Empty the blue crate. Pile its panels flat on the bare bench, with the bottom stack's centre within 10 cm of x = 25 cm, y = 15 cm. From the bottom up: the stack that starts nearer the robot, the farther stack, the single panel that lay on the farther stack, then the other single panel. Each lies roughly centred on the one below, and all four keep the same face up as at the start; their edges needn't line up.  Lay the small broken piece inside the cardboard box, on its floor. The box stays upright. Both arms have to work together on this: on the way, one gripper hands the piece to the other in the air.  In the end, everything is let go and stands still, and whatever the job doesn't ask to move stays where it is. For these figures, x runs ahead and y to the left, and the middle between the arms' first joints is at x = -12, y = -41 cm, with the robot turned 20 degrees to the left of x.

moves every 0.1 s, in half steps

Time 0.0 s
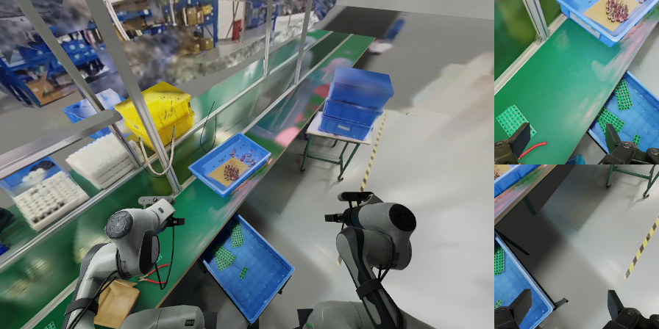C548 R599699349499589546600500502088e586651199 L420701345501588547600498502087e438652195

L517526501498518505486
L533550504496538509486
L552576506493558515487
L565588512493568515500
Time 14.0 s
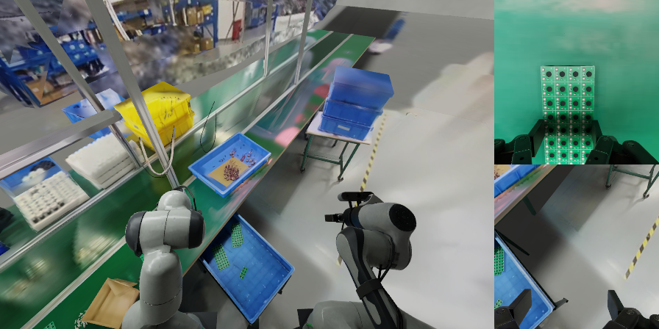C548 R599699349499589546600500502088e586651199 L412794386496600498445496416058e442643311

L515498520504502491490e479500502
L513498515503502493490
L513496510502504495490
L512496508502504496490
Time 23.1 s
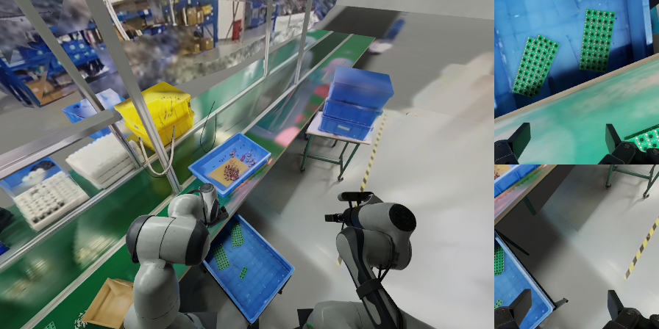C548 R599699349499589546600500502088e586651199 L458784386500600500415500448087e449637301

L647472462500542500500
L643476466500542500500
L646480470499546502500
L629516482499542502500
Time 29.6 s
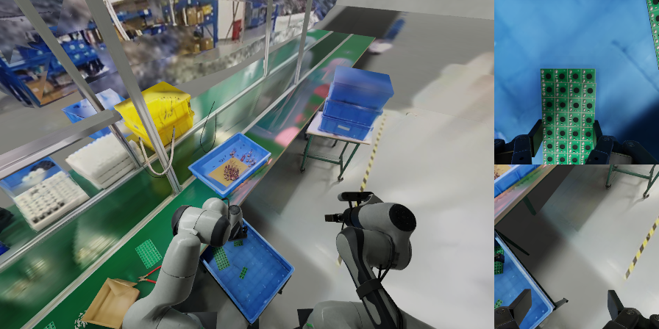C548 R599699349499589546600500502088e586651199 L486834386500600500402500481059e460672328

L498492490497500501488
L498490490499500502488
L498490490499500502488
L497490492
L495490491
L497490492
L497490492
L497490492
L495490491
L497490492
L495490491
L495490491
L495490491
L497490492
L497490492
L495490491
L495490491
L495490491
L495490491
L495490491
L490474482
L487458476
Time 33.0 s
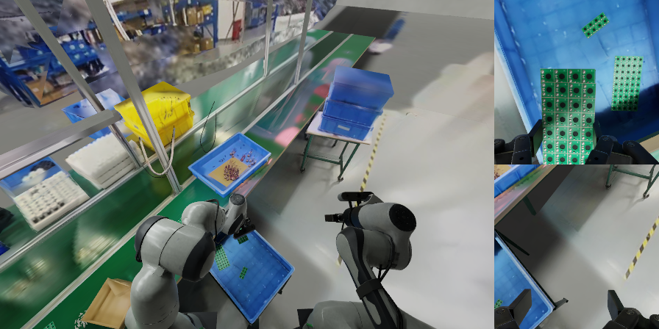C548 R599699349499589546600500502088e586651199 L488782372498600501413498451058e453635295

L374444517498466495490
L359476526498468495490
L354498530498470495490
L357504534499474493490
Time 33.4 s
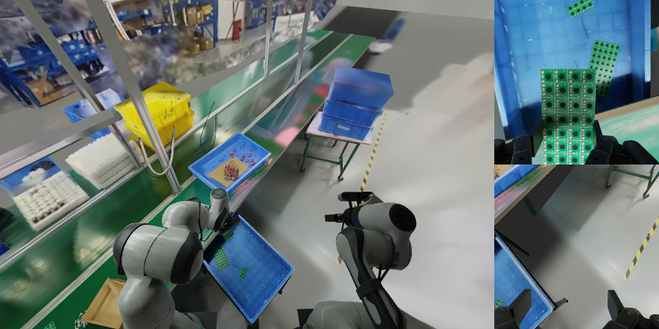C548 R599699349499589546600500502088e586651199 L465778375497600500423497437058e446631291

L361502540499476493490
L363502545501476492490
L363504550501476492490
L362506552502478495490e459516536
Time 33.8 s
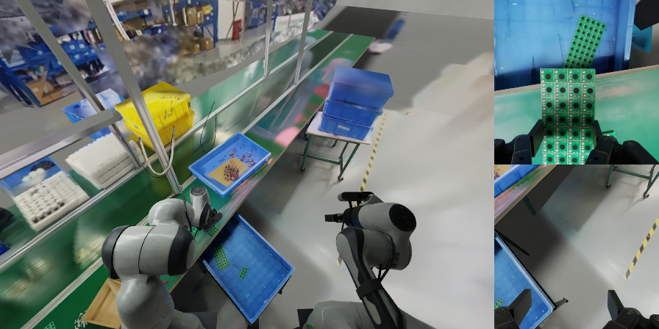C548 R599699349499589546600500502088e586651199 L442778378498600499432497426058e440631292

L362510558502478495490e460520545
L360512566502478495490
L379524563502482495490
L402534561502484495490
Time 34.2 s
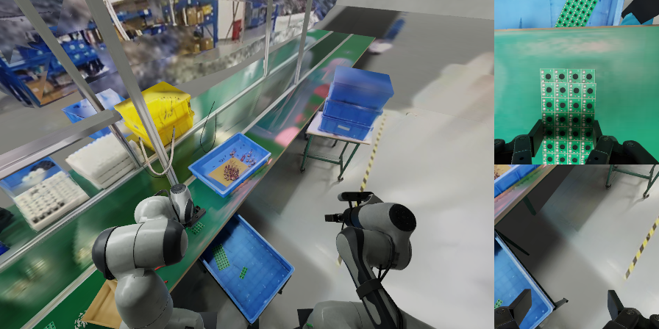C548 R599699349499589546600500502088e586651199 L420779382498600499442498418058e434633296

L442550550500492496490
L470562546
L492564542
L500562539504502495490
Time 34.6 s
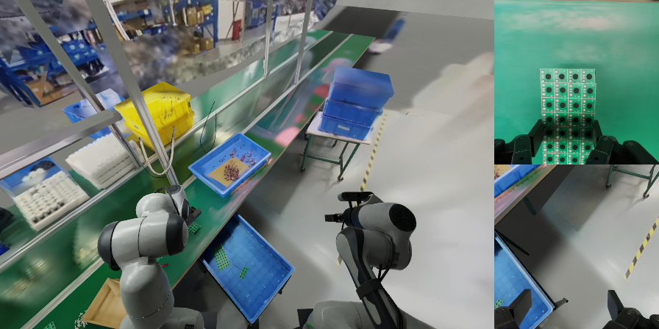C548 R599699349499589546600500502088e586651199 L413786383498600498445497416058e432637302

L503552537504502495490
L504542535504502495490
L502526534504502495490
L501516536505502494490
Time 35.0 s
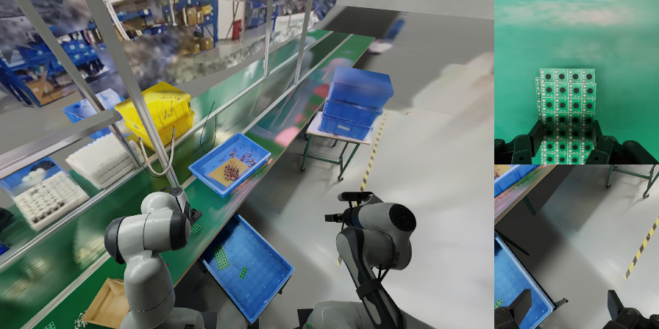C548 R599699349499589546600500502088e586651199 L414791384497600498446497416058e433639306

L502510534505502494490
L502508534505502494490
L501508531504504495490
L501508531504504495490
L501508531504504495490
L501508531504502495490
L502508529504502495490
L502508529504502495490
L502508529504502495490
L502508529504502495490
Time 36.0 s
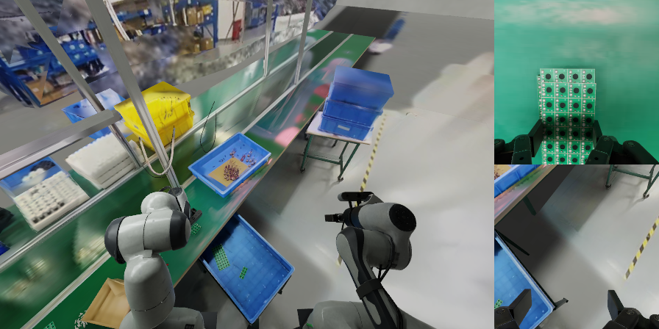C548 R599699349499589546600500502088e586651199 L414791384498600498446497416059e432640307

L502508529504502495490
L501508527504502495490
L500510520
L499508511
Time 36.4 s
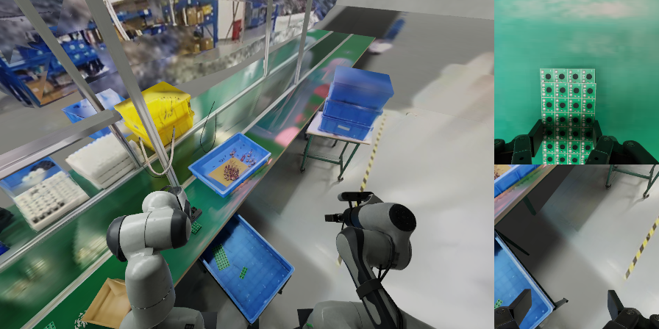C548 R599699349499589546600500502088e586651199 L414792387499600500445499416059e432641308

L499504506
hold
hold
hold
L502500501
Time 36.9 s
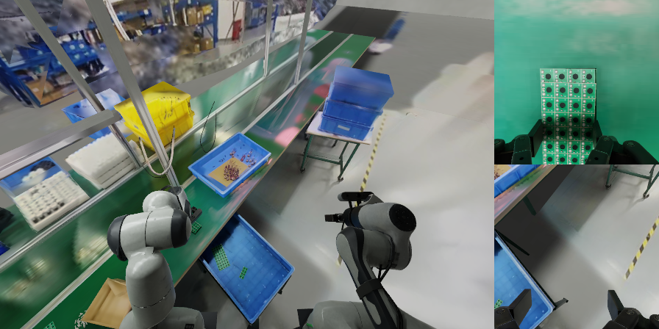C548 R599699349499589546600500502088e586651199 L414792388500600500445500416059e432641309

L500504500
L500504500500502500529
L500504500500500500529
L500502500500500500529
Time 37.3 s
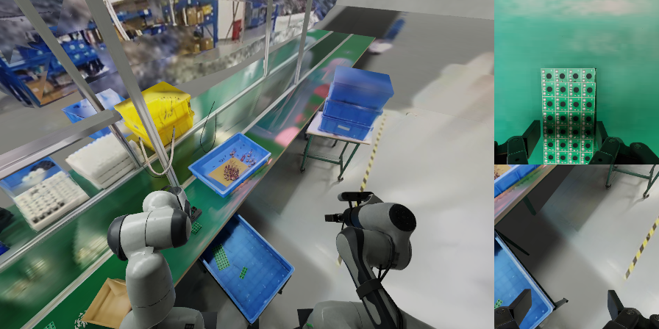C548 R599699349499589546600500502088e586651199 L414793388500600500445500417074e432641309

L500502500500500500519
L500502500500500500507
hold
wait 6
L478496514
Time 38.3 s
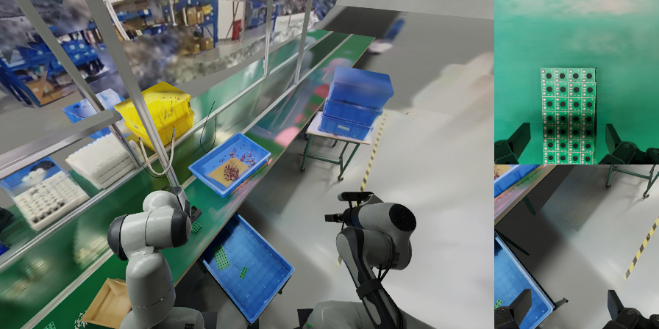C548 R599699349499589546600500502088e586651199 L414793388500600500445500417087e432642309

L456492528
L428490546
L410490558
L402496561
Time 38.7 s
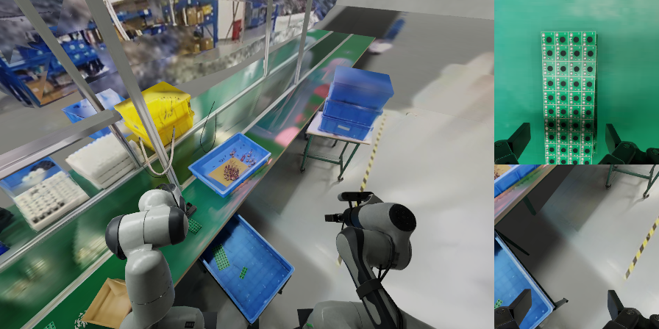C548 R599699349499589546600500502088e586651199 L404791394500600502445501417087e429644311

L402502565
L417508557
L431510550
L461510533494500499484
